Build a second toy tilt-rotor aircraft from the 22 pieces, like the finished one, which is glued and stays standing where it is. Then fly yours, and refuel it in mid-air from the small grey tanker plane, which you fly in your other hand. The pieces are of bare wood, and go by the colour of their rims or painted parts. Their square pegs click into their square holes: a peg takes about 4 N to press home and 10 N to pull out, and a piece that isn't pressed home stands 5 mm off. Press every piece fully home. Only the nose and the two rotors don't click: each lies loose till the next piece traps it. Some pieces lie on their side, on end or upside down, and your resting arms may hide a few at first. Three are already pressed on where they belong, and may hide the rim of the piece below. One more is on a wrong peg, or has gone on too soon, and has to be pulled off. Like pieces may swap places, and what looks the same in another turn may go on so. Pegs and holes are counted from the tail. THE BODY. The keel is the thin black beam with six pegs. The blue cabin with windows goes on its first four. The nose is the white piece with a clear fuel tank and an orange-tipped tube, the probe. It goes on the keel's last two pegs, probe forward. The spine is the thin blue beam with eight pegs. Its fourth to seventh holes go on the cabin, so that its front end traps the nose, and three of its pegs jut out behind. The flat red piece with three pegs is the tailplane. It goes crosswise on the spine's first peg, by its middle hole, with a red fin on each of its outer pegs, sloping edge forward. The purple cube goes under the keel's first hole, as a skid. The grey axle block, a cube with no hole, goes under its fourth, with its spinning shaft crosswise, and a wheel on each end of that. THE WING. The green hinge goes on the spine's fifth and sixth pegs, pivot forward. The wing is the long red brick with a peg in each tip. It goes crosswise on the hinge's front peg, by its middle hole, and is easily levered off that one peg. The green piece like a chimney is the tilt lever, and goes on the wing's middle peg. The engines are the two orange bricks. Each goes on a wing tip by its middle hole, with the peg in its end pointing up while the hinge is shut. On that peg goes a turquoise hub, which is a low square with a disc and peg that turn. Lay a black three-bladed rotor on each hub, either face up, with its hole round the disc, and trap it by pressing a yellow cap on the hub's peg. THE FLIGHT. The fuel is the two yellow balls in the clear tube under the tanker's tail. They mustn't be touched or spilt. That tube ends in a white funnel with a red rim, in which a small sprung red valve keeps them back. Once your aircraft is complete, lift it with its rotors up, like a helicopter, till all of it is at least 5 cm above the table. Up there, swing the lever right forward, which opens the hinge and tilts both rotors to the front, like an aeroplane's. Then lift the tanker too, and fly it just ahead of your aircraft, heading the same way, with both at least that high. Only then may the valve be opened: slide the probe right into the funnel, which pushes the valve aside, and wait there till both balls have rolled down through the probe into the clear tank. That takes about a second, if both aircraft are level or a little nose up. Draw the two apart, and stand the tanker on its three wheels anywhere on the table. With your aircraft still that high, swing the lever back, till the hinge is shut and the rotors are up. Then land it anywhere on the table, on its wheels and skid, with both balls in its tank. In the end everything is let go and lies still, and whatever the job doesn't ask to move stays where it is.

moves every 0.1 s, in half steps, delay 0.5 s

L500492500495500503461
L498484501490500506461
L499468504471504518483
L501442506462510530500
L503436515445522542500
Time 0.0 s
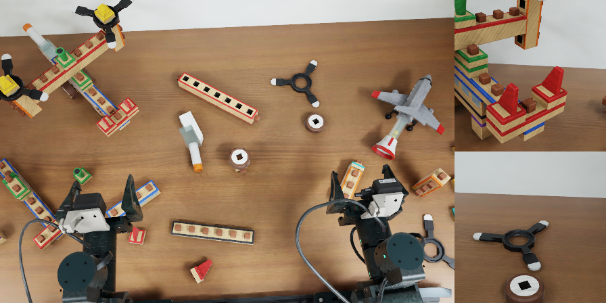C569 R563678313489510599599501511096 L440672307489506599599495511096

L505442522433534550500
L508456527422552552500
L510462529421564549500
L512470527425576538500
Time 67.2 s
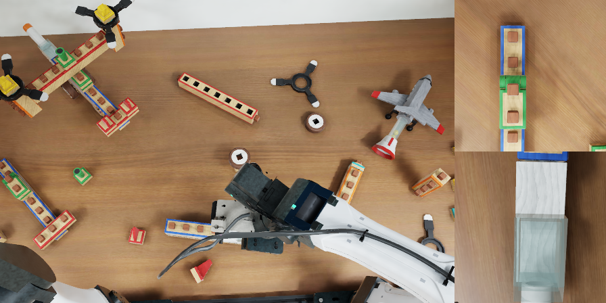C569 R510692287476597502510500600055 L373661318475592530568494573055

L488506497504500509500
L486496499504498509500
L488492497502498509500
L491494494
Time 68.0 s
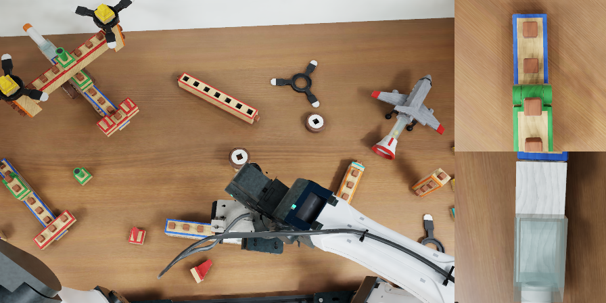C569 R510692287476597502510500600055 L371684318471591530570498572055

L495498495
L497500497
hold
hold
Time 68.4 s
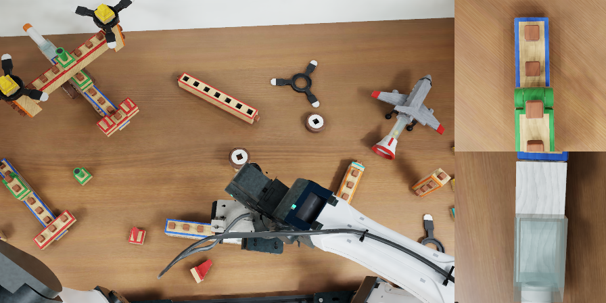C569 R510692287476597502510500600055 L371683317470591530570499572055

hold
L499514498497498493500
L497526495496494489500
L494556492496484474500
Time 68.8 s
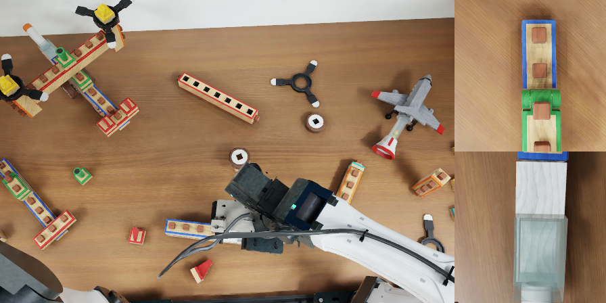C569 R510692287476597502510500600055 L370683317469590529569500572055

L494584490493476461500
L499602504489474452500
L505592524489478452500
L509568541484496465500
L512556544477510474500
L513542532475520482500
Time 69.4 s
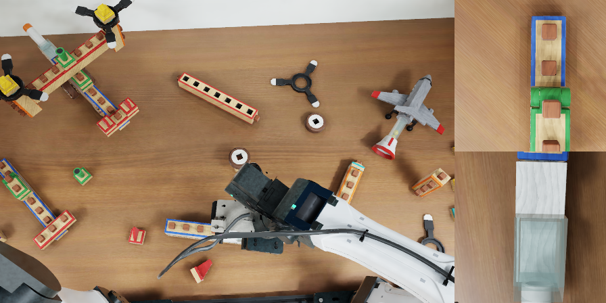C569 R510692287476597502510500600055 L369689314474593525565498576055

L516534518476526488500
L512522503479522493500
L507516497484518496500
L507526497489512495500
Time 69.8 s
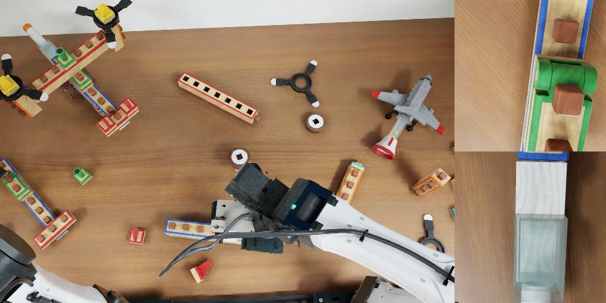C569 R510692287476597502510500600055 L369702315493599512559494580055

L510538500489508493500
L515562497490506491500
L520584494488504489500
L519588496490504489500
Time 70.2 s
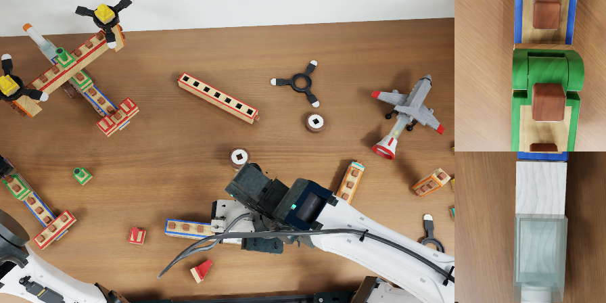C569 R510692287476597502510500600055 L372705315499600503567499575055

L516584500492502492500
L514570503493502494500
L514564503493502494500
L514558501494502492500
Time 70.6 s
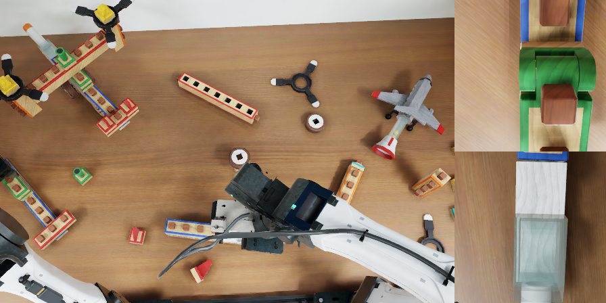C569 R510692287476597502510500600055 L371709315499600501568500573055

L516556502494502492500
L513546505495502495500
L510538509497502497500
L511532507495502495500
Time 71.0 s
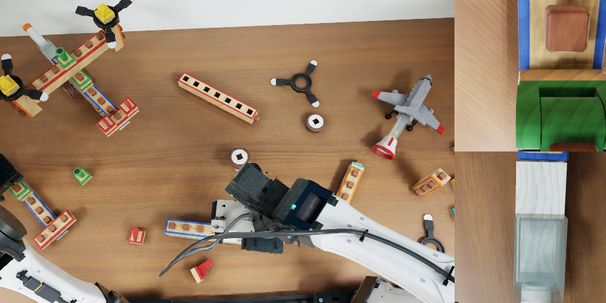C569 R510692287476597502510500600055 L371717315498600501568500573055

L516532504494502492500
L516530502494502492500
L516528502494502492500
L516528502494502492500
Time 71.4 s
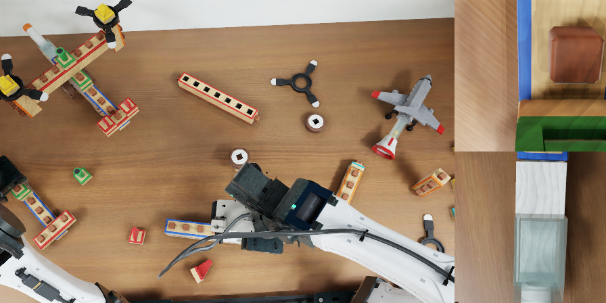C569 R510692287476597502510500600055 L370720316497600502568500573055

L516528502494502492500
L514522503495502495500
L505508503
L501500504
